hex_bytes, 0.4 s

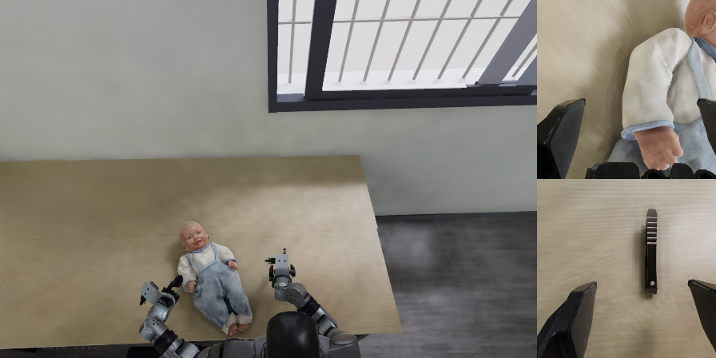R 36 1175 407, 1 70 71, 100 -2 0, 64. L -355 1137 323, -1 69 72, 56 -59 58, 77. Camera 1227, -1 82 57, 100 1 0

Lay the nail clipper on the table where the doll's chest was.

8127FE7A180080080036480080080080080080009D
